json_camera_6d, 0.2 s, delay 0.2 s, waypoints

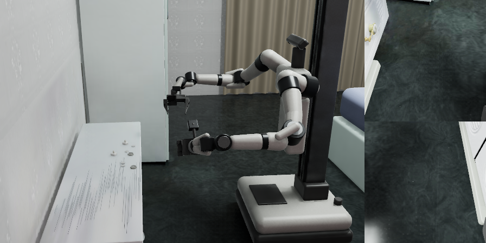R -30 -49 2159, 3 87 -49, -100 1 -3, 89. L 35 114 1765, -18 12 98, 98 -6 19, 89. Base. Camera 826, 0 -94 -34
{"right": {"position": [-0.030, -0.049, 2.159], "rotation": [0.022, -0.495, -0.868, -0.999, 0.012, -0.032], "gripper": 0.089}, "left": {"position": [0.035, 0.114, 1.765], "rotation": [-0.085, -0.990, 0.110, 0.980, -0.063, 0.188], "gripper": 0.089}, "base": [0.000, 0.000, 0.000]}

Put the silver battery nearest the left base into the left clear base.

{"right": {"position": [-0.030, -0.049, 2.159], "rotation": [0.022, -0.499, -0.866, -0.999, 0.021, -0.038], "gripper": 0.089}, "left": {"position": [0.035, 0.113, 1.765], "rotation": [-0.077, -0.991, 0.106, 0.981, -0.057, 0.185], "gripper": 0.089}, "base": [0.020, 0.001, 0.000]}
